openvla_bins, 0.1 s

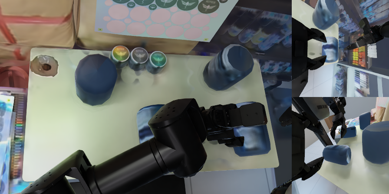R 381 79 815, -76 60 26, 47 21 86, 92. L 269 84 815, 64 12 76, 9 97 -23, 58. Camera 844, 23 -30 -93

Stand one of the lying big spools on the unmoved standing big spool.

126 130 134 128 128 128 255 125 131 137 127 127 128 160
